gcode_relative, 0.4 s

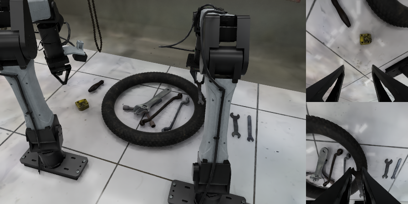R 405 -144 114, 9 0 -100, 5 -100 0, 24. L 260 333 136, -1 0 -100, -71 -71 0, 64. Camera -339 -181 641, 72 21 -66, 28 -96 0

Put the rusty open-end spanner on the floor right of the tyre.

T1 G91 G1 X-7.3 Y-45.5 Z-4.6 A-0.1 B2.8 C-5.8 S0.0
T2 G91 G1 X0.0 Y0.0 Z0.0 A0.0 B0.0 C0.0 S63.6
